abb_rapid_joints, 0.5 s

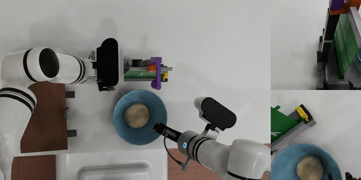R joints 33 112 31 101 -149 81 112, 190 -49 69, 7 15 -99, -47 -87 -16, 31. L joints -46 -102 139 35 -113 -51 96, 341 84 45, 0 -54 -84, -100 -2 1, 44. Camera 303 205 854, 0 -22 -98, 1 -98 22
T_ROB_R: MoveAbsJ [33.4,111.9,31.1,101.0,-149.2,81.1,111.6], vmax, fine, tool0;
T_ROB_R: g_MoveTo 30.9;
T_ROB_L: MoveAbsJ [-45.6,-102.3,139.1,35.3,-112.6,-50.5,96.4], vmax, fine, tool0;
T_ROB_L: g_MoveTo 44.0;

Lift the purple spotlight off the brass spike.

T_ROB_R: MoveAbsJ [34.4,107.1,38.8,109.0,-141.9,86.9,112.0], vmax, fine, tool0;
T_ROB_R: g_MoveTo 25.9;
T_ROB_L: g_MoveTo 0.0;
